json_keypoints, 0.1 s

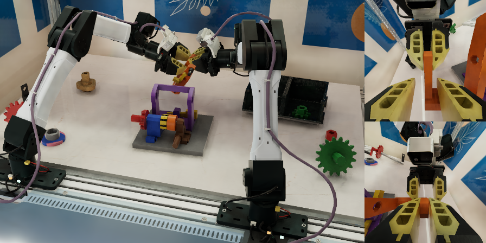R 478 -14 165, 18 96 -21, 93 -9 36, 12. L 492 8 141, 0 -96 -27, -93 10 -35, 37. Camera -816 -344 756, 82 23 -52, 27 -96 0
{"right": {"points": [456.8, -129.0, 190.2, 463.6, -12.2, 159.0, 493.1, -15.2, 170.4]}, "left": {"points": [492.6, 123.7, 173.3, 465.8, 11.0, 131.0, 518.7, 5.3, 151.1]}}

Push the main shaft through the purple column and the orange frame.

{"right": {"points": [456.8, -129.0, 190.2, 469.0, -12.8, 161.1, 487.6, -14.7, 168.3]}, "left": {"points": [484.7, 150.1, 203.1, 457.7, 37.7, 158.3, 514.7, 31.8, 181.7]}}
